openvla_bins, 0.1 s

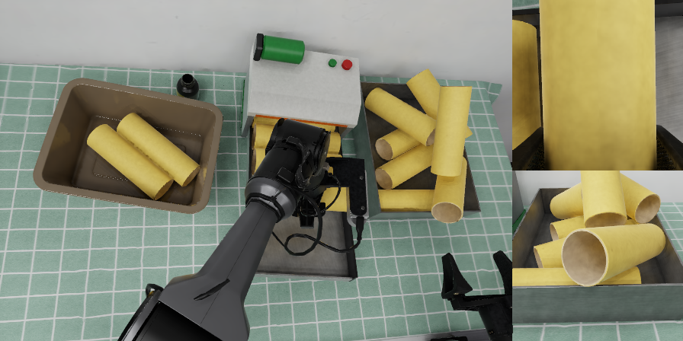R 392 160 647, -8 -82 57, 99 1 16, 100. L 96 42 645, 19 32 93, -4 95 -32, 53. Camera 733, 17 -32 -93

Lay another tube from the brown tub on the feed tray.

128 128 128 128 128 128 255 128 130 133 128 127 130 109
